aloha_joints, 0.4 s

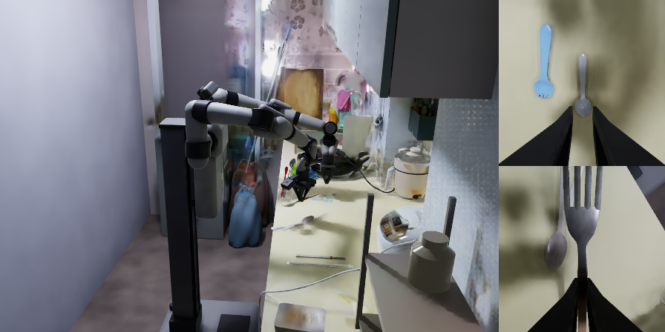R joints -91 15 -96 -81 -69 -60 -11, 425 -18 98, -1 -1 -100, -74 68 0, 8. L joints -68 26 -61 -44 -78 -75 -23, 548 245 79, -1 2 -100, 2 100 1, 19. Torso joints 609. Base. Camera 375 -1774 882, -9 93 -34, 100 10 0
[-1.193, 0.450, -1.065, -0.768, -1.358, -1.303, -0.399, 0.21, -1.592, 0.263, -1.678, -1.409, -1.199, -1.044, -0.198, 0.09, 0.609, 0.000, 0.000, 0.000]

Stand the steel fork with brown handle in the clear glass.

[-1.193, 0.450, -1.065, -0.768, -1.353, -1.303, -0.399, 0.22, -1.592, 0.265, -1.678, -1.413, -1.195, -1.044, -0.198, 0.00, 0.609, 0.000, 0.000, 0.000]
